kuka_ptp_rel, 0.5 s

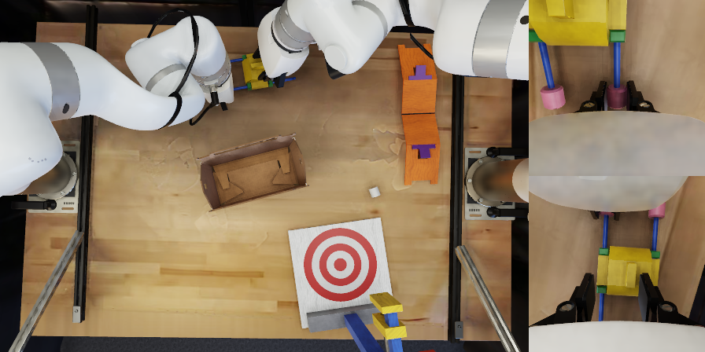R joints -30 24 6 72 16 34 127, 245 26 105, -6 32 -94, 97 24 2, 42. L joints 1 16 25 50 -14 33 206, 209 118 31, 1 -4 -100, -98 -19 0, 21. Camera -20 20 860, 3 0 -100, 2 -100 0

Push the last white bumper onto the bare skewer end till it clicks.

R: PTP_REL {A1 -2.21, A2 -14.35, A3 6.55, A4 -19.53, A5 -0.36, A6 3.32, A7 -27.92}
R: GRIP(41.8)
L: GRIP(0.0)
